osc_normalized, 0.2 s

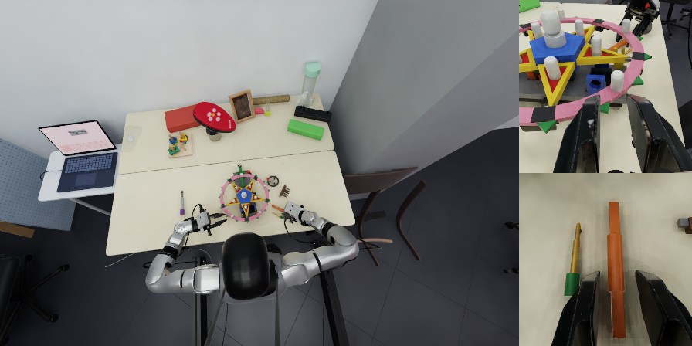R 239 -163 11, 40 60 -70, 86 -51 5, 27. L 217 110 100, 24 -93 -26, -97 -25 0, 19. Camera 45 -41 994, 38 -2 -93, -9 -100 -2

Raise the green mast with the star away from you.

[0.001, 0.001, -0.001, 0.003, 0.006, 0.002, 1.00, 0.000, 0.000, 0.000, 0.000, 0.000, 0.000, 0.56]
